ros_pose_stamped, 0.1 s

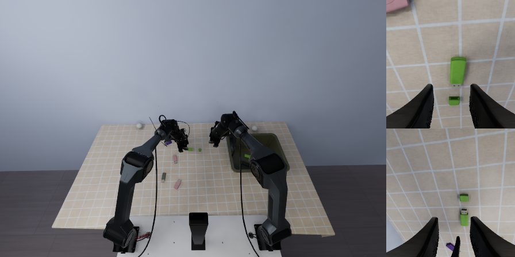R 440 -92 128, 19 28 -94, -98 14 -16, 33. L 442 53 55, 3 -33 -94, 100 -4 5, 33. Camera -70 9 866, 62 0 -78, -1 -100 -1
right_pose: {position: {x: 0.4400, y: -0.0922, z: 0.1279}, orientation: {x: -0.656, y: 0.735, z: 0.043, w: 0.169}}
right_gripper: {position: 0.0333}
left_pose: {position: {x: 0.4420, y: 0.0527, z: 0.0552}, orientation: {x: 0.713, y: 0.681, z: -0.103, w: 0.132}}
left_gripper: {position: 0.0328}

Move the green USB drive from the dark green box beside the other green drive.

right_pose: {position: {x: 0.4316, y: -0.1256, z: 0.1394}, orientation: {x: -0.646, y: 0.745, z: 0.032, w: 0.162}}
right_gripper: {position: 0.0337}
left_pose: {position: {x: 0.4302, y: 0.0518, z: 0.0642}, orientation: {x: 0.712, y: 0.684, z: -0.102, w: 0.123}}
left_gripper: {position: 0.0336}
